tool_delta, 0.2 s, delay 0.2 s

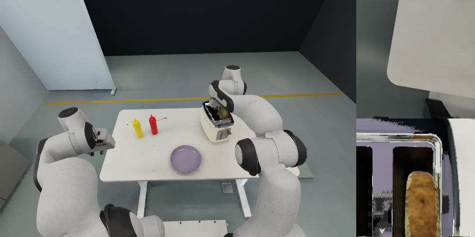R 276 740 775, 1 100 0, 96 -1 26, 48. L -411 709 430, 0 100 -1, 98 0 18, 35. Camera 961, -1 74 68, 100 2 0

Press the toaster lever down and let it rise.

R414496471501502500500 L500500500500500500501
